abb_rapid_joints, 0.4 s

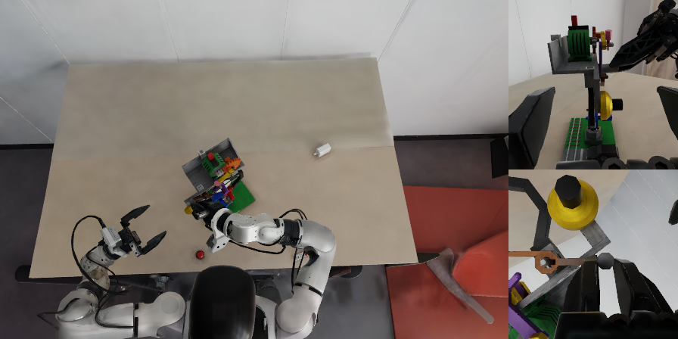R joints -85 -38 54 -22 -41 -11 50, 274 113 236, 48 75 -45, -48 66 58, 12. L joints -75 117 -122 -17 -109 -60 -66, 227 211 241, 62 -77 13, -78 -63 -1, 78. Camera 26 -43 1092, 38 1 -92, 4 -100 1
T_ROB_R: MoveAbsJ [-84.8,-37.9,54.0,-21.6,-41.5,-10.9,49.5], vmax, fine, tool0;
T_ROB_R: g_MoveTo 11.6;
T_ROB_L: MoveAbsJ [-74.8,116.8,-122.4,-16.7,-109.2,-60.1,-65.9], vmax, fine, tool0;
T_ROB_L: g_MoveTo 78.1;

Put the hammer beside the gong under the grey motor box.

T_ROB_R: MoveAbsJ [-91.0,-34.6,59.0,-21.6,-46.0,-12.5,57.1], vmax, fine, tool0;
T_ROB_R: g_MoveTo 0.0;
T_ROB_L: g_MoveTo 79.3;
